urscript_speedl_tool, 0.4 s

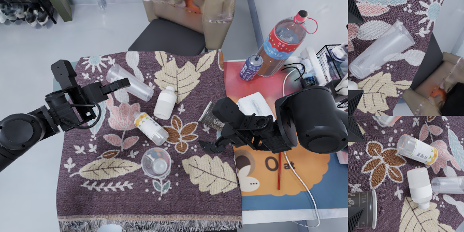R 110 648 184, -46 85 25, 50 1 87, 108. L -199 623 327, 27 77 58, 88 -44 17, 108. Camera 761, 0 94 33, 100 0 0

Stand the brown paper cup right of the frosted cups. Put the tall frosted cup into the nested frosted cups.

speedl(in_tool([0.000, 0.086, -0.011, 0.00, -0.40, 0.01]), a=5) # right
rq_move(0) # right
speedl(in_tool([0.086, -0.016, 0.080, 0.37, -0.22, -0.51]), a=5) # left
rq_move(0) # left
